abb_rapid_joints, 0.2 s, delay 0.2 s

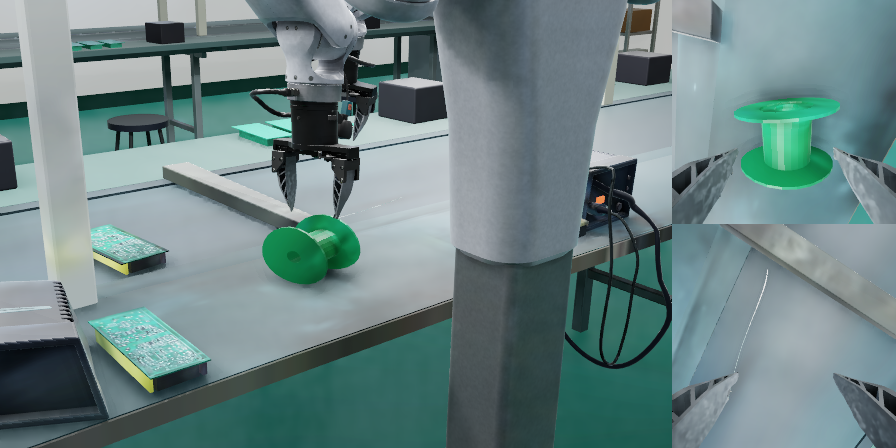R joints 18 -70 -46 -70 34 8 54, 528 -120 148, 14 3 -99, 87 47 14, 82. L joints -27 -70 52 -116 -106 49 1, 282 105 102, -7 10 -99, -97 -25 4, 83. Camera -643 759 460, 76 -57 -32, -60 -80 0
T_ROB_R: MoveAbsJ [17.6,-70.3,-45.6,-70.3,34.2,7.7,53.7], vmax, fine, tool0;
T_ROB_R: g_MoveTo 82.1;
T_ROB_L: MoveAbsJ [-27.2,-69.8,51.8,-116.4,-105.5,49.5,1.4], vmax, fine, tool0;
T_ROB_L: g_MoveTo 82.6;

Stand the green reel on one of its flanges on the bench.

T_ROB_R: MoveAbsJ [17.8,-73.1,-47.0,-69.6,27.1,-5.6,54.3], vmax, fine, tool0;
T_ROB_L: MoveAbsJ [-24.5,-78.2,56.9,-111.9,-107.6,45.4,0.2], vmax, fine, tool0;
